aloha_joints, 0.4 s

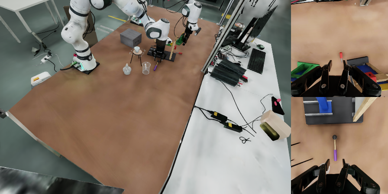R joints 20 30 10 -105 -8 135 -62, 561 -208 101, 0 0 -100, 99 13 0, 51. L joints -21 58 -15 -53 14 110 -29, 697 165 126, 0 0 -100, -5 -100 0, 45. Camera 860 -1147 876, -22 54 -81, 89 46 7
[-0.361, 1.017, -0.260, -0.931, 0.243, 1.920, -0.513, 0.50, 0.354, 0.528, 0.170, -1.839, -0.147, 2.360, -1.084, 0.57]

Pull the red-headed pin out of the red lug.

done
